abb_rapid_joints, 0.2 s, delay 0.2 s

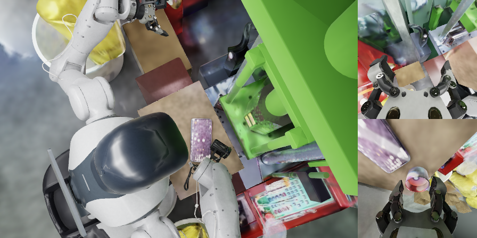R joints -112 56 135 -135 57 35 51, 238 -138 378, 1 1 -100, 53 -85 0, 71. L joints 102 -52 -145 -120 10 -32 -79, 357 450 434, 76 -31 -57, -38 -92 -1, 121. Camera 149 -91 1691, 7 14 -99, 90 -43 0
T_ROB_R: MoveAbsJ [-112.3,55.8,134.9,-135.4,57.2,35.2,51.5], vmax, fine, tool0;
T_ROB_R: g_MoveTo 70.9;
T_ROB_L: MoveAbsJ [101.7,-52.1,-145.4,-119.7,10.4,-31.9,-79.3], vmax, fine, tool0;
T_ROB_L: g_MoveTo 120.6;

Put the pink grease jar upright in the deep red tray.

T_ROB_R: MoveAbsJ [-111.4,55.7,135.3,-135.0,57.1,34.9,53.0], vmax, fine, tool0;
T_ROB_R: g_MoveTo 45.4;
